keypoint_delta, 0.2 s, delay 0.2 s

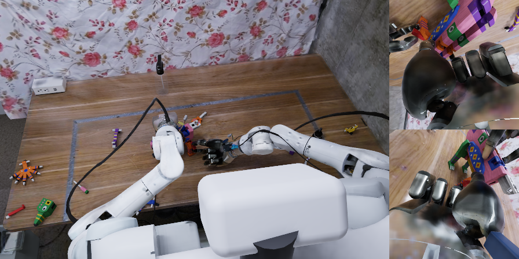R -1 998 701, -97 1 23, -1 -100 0, 34, tips 0 -149 240, 1 -193 240, 9 -149 145, 31 -152 139, 49 -153 126. L -63 943 721, 21 97 14, -54 0 84, 42, tips -35 146 228, -35 201 226, -17 158 128, 3 162 122, 21 171 111. Camera 1060, 0 78 62, 100 0 0

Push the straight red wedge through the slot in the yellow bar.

R500511511495478490500493483t501497499i501502499 L501501499523500464477500535t500500500i500499500r500500500
